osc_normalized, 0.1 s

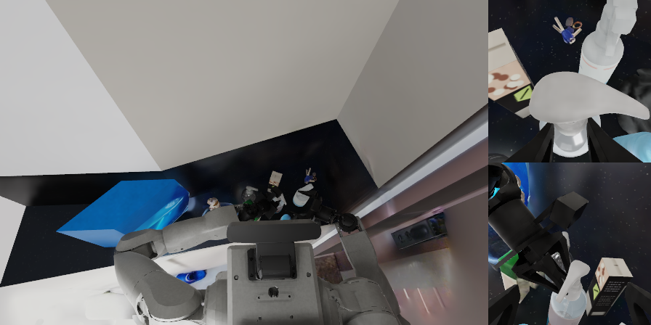R 374 -166 240, 49 84 -22, 87 -46 17, 88. L 416 -96 150, 47 -63 -62, -79 -61 2, 28. Camera 46 57 1301, 44 -1 -90, -3 -100 0

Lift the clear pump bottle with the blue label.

[-0.002, -0.001, -0.001, 0.000, 0.000, 0.000, -0.99, -0.009, -0.004, -0.003, 0.000, 0.000, 0.000, 1.00]
